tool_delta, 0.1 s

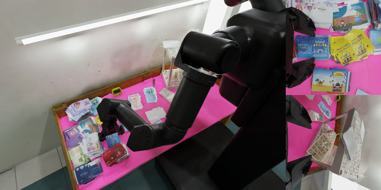R 431 713 858, -53 58 62, 77 2 64, 82. L -178 917 518, -7 99 16, 92 0 38, 70. Camera 919, 0 73 68, 100 0 0

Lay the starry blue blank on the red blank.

L500503500499500500495
